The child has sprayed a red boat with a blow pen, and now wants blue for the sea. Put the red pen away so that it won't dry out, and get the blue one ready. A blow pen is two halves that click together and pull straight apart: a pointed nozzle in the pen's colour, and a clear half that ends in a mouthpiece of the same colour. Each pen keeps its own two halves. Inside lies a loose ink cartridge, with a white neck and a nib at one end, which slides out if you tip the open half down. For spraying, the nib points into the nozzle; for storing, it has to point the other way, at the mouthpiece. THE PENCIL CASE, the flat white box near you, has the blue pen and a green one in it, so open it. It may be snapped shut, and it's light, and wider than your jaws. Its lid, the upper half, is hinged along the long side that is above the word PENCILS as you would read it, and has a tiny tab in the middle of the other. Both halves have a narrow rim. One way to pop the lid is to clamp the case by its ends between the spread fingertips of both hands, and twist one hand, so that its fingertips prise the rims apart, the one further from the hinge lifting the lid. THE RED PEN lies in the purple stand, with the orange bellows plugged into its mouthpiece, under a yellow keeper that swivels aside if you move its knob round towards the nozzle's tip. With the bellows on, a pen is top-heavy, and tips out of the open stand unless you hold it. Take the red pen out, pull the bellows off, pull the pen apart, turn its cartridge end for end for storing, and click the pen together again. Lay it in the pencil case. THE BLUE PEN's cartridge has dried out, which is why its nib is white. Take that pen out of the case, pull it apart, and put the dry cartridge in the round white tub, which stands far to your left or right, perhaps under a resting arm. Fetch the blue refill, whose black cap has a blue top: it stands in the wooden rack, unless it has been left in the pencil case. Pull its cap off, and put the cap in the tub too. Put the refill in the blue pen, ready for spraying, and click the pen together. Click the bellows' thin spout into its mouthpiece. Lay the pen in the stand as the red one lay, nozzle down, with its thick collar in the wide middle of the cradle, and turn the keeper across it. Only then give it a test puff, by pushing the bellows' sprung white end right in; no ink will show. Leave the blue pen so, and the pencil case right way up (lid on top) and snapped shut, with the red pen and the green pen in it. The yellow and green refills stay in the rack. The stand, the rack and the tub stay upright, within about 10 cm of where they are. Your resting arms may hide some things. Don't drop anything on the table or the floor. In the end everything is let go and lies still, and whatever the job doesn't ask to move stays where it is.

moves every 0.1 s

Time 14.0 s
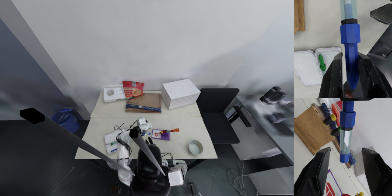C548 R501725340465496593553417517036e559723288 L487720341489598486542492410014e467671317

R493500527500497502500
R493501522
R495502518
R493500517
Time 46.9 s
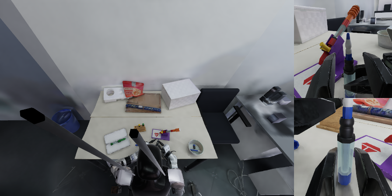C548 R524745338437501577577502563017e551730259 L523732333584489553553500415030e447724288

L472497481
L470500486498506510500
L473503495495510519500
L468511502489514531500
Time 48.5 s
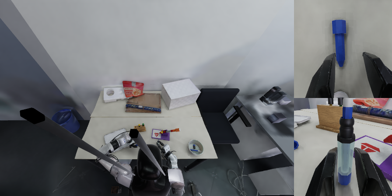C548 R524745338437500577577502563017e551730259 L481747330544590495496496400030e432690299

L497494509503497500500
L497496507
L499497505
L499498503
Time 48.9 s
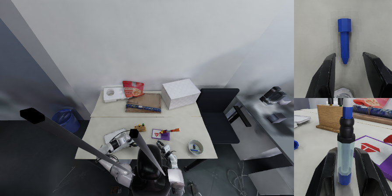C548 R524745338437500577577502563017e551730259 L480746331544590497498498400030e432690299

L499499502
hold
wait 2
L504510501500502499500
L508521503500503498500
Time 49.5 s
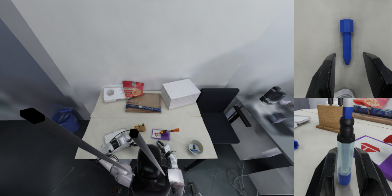C548 R524745338437500577577502563017e551730259 L481747333545589498498499400030e432691300

L509524502
L506522499
L505519498
L507519497
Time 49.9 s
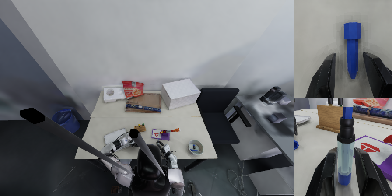C548 R524745338437500577577502563017e551730259 L484753334546589498497499400030e435695302

L504513497
L501508497
L499504497
L500504496
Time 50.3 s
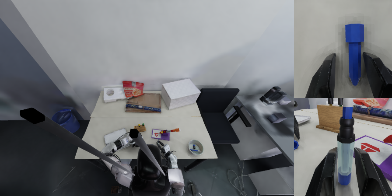C548 R524745338437500577577502563017e551730259 L484755334546589498497499400030e436696302

L500504496
L500504496
L500503497
L500501498
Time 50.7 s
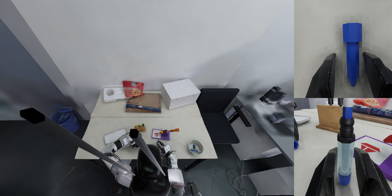C548 R524745338437500577577502563017e551730259 L484756333545589497497499400030e436697302

hold
hold
hold
L500500499499500500470
L500500499500500500470
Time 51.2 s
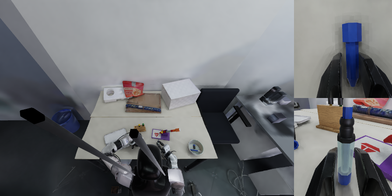C548 R524745338437500577577502563017e551730259 L484756333545589497497499400015e436697302

L500500499500500500485
L501500500500500500488
L500500500500499500488
L499500500500499501488
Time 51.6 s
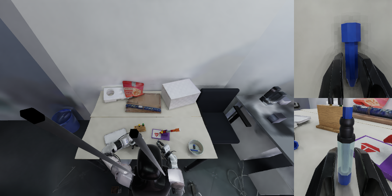C548 R524745338437500577577502563017e551730259 L484756333545589497496498400013e436697302

R500490500
R499480500
R493471502507503489490 L500488500
R487469503514505477490 L500475501
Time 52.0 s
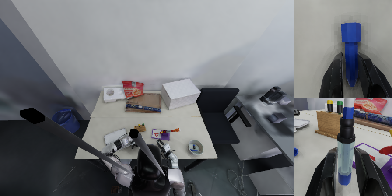C548 R524739338438500578578499562017e552729257 L484756333544590498497499400013e436696302

R483466508523507463490 L507460508498494499490
R483463512528508455490 L514453515496488499490
R488465521531510449490 L517445522494480501490
R494468527533512446490 L519440524493476502490
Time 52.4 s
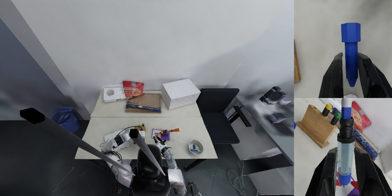C548 R518727342446505584568444547017e554729259 L487740338543590501509497400013e438689306

R503476533533513447490 L516443523492476502490
R508482536533512449490 L511449522493476501490
R512490536528511456490e504497532 L505469514495484500490
R514497535524510461490e503496528 L502486506497492499490
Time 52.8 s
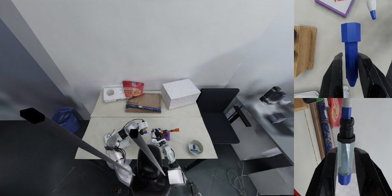C548 R518719354459500591523403510017e557729272 L492722345539592506534491406013e447680313

R511499522514507477490 L501496502
R506499510507503489490 L503496501
R503498502503502497490 L503496501
R502497501502501498490 L503496501
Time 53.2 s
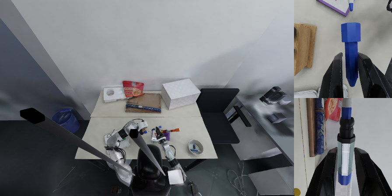C548 R520720359463498593504400499017e557728276 L492722345539592505536490407013e447680313

R502497502 L502496501
R502497501 L502497501
R502497501 L501498501
R501497501
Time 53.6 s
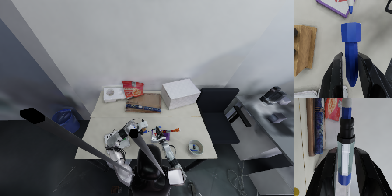C548 R520720359463498593503400499017e557728276 L492722346540592505536490407013e447680313

R501497501
R501498501
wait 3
R499498500
R498497501
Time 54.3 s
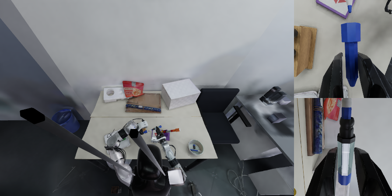C548 R521719360464497593502400498017e557728276 L493721346540591505535490407013e447680313

R497497501500499501490
R497497501
R490499498
R484500495
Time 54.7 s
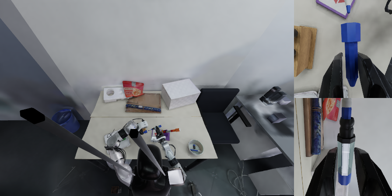C548 R519718360464497593503400498017e556728277 L493721346540591505536490407013e447680313

R480500492
R479501491
R481502492
R480503491
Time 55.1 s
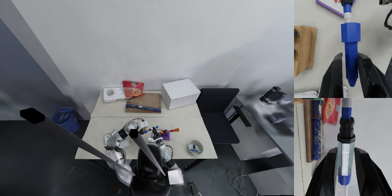C548 R513718358463496593503400497017e553730277 L493721346540591505536490407013e447680313

R486502494
R493502496
R497502498
R497502498
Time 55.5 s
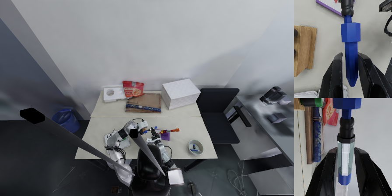C548 R511718357463497593502400497017e551730276 L493721346540592505536490407014e447680313

R497502498
R497502498
R498502498
R499501499
hold
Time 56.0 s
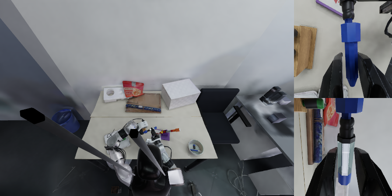C548 R510718356463497593502400498017e551730276 L493721346540592505536490407014e447680313

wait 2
R498499498
R497499497
R497499497
R497500498
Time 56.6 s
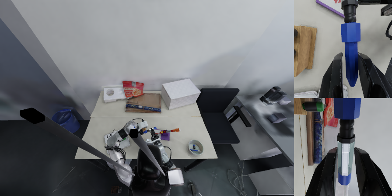C548 R509718356463497593503400498017e550730276 L493721346540592505536490407014e447680313

R497501499
R497501499
R498501499
hold
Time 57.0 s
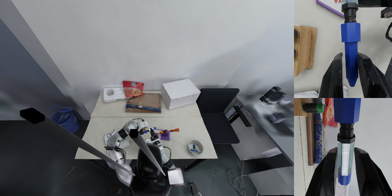C548 R509718355463497593503400498017e549731275 L493721346540591505536490407014e447680313

hold
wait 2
R495500498
R490500496
R487500495
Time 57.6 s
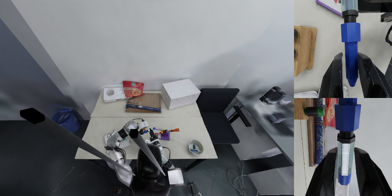C548 R507718355464498593503400498017e548731275 L493721346540591505536490407014e447680313

R486500495
R488499496
R491500496
R492499496501497499490 L502499500
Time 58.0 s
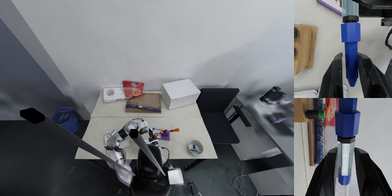C548 R506718354466498594503400498017e546731275 L492722346540592505536490407014e447680313

R494499497 L502500500
R495499498
R495499498
R495499498
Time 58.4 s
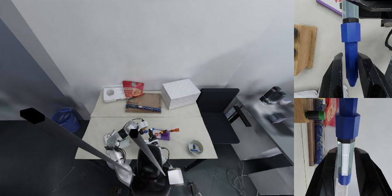C548 R505718354466497594502400498017e546731275 L492722346540592505536490407014e447680313

R495499498
R496499499
R496499499
R496499499
R500499500500498500520
R504499502500498500520
R512499497500500501516
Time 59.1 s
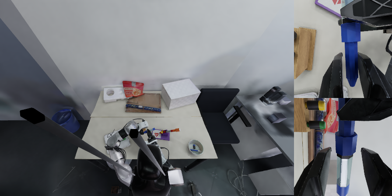C548 R503718353460497592501400497035e547731274 L493721346540591505534490407014e447680313

R525501496500504501500 L497500500
R541501487500504501500 L497500500
R555500483500503501500 L498500500
R561498491500503502500 L494516492501506501490
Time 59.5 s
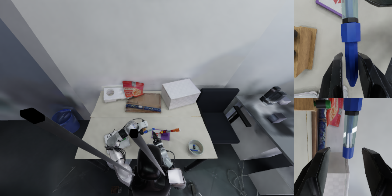C548 R513720348461498592501400499036e555730268 L493721346540591505535490407014e447680313

R558494501501502502500 L489533484503512502490
R558498504502512492500 L487550475505521503490
R560504501502522481500 L487557472507525503490
R568506498503532468500 L488554473507525502490
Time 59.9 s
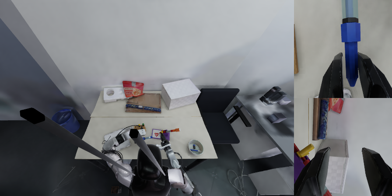C548 R532722346472502596489401499036e564725261 L486740337538592500516493402014e439688307

R576507496504537460500 L490548476507523502490
R575506494504536460500 L495531486505515501490
R569504494504533464500 L499519493503508501490
R547502496503522477500 L500513498
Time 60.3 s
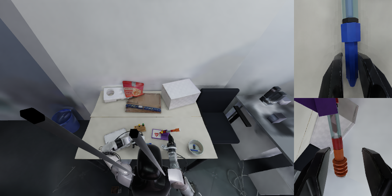C548 R552725345509504600450414508036e563724256 L485750333537593499500498400014e436692304

R528498497502513488500 L500515498
R516498498501506496500e511494503 L499514498
R514498498501505498500e512493504 L499513498
R512499499501504499500 L499508499
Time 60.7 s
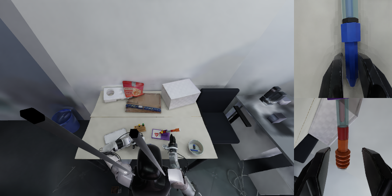C548 R555725344514502599445417509036e565723257 L484754333537593499500499400014e437694304

R512499499500505499500 L500505498
R510498499500503499500 L500503498
R507498499 L500503497
R503498500 L500503497
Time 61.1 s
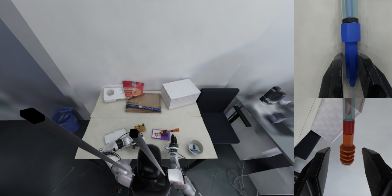C548 R557725344517502599445417511036e565723257 L484754333537593499500499400014e437695304

R501499500 L500503497
L500502498
hold
hold
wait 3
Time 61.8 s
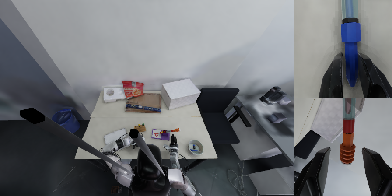C548 R557725344517502599445417511036e565723258 L484755332537593499499499400014e437695304

R501498506500501499500 L500500500500500500514
R502497512500502498500 L500500500500500500514
R504498516499504498500 L500491500500500500510
R505499516499504497500 L500482500
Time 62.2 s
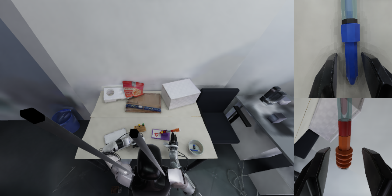C548 R558723348519501598444418511036e566724262 L484754332536593499499499400026e437694304

R505500516499503498500e505499520 L500475499
R505502516e507497520 L502473500
R505504516 L518471507497491487500
R505505515 L533469514494484475500
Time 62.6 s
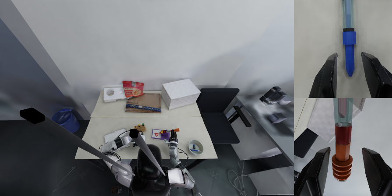C548 R558723354520501598443419512036e567723268 L486747333539592499500498400026e436691304

R504503510 L551467524492474462500
R503502505 L560467531491469455500
R502500501e506495505 L564472534490466451500
R502499501e507494505 L563475538491466450500
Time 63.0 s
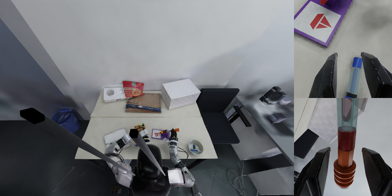C548 R559724356520502598443419513036e567723270 L506739340576564508528479406026e440701304

L553484536492469456500
R501502500 L543489535494472462500
R502500501 L521493524497482478500e525528491
R502499501 L509493513499492489500e513513495
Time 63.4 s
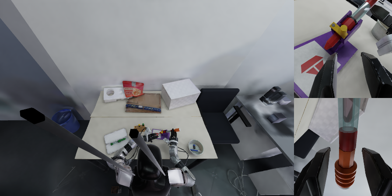C548 R559724356520502598443419514036e568722271 L525737349591525532540453422026e452718301

R501498501 L496494508502497499500
L500497501
L502496499
L502496499
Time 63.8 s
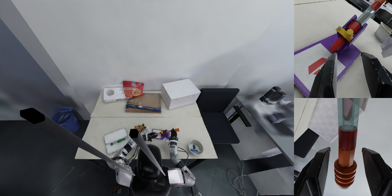C548 R560724356521502598443419514036e568722271 L524737351591525534542454422026e452718301

L502496499
L501497499
L501498500
hold
